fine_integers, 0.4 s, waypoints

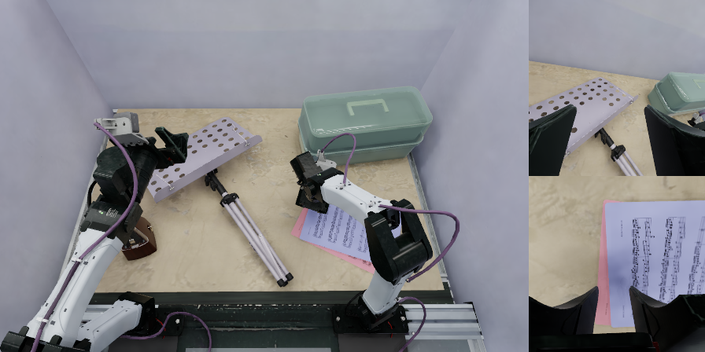R 328 -171 47, 37 -14 -92, -34 -94 1, 43. L 369 215 351, 98 -16 -8, -12 -94 33, 88. Camera -112 -15 977, 51 -1 -86, -1 -100 0
32786,-17065,4694,29558,-5144,6158,4289,36891,21535,35104,20836,1819,18752,8780

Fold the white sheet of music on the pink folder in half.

33190,-16770,1456,29573,-5160,6255,4180,36892,21536,35116,20832,1819,18755,8780
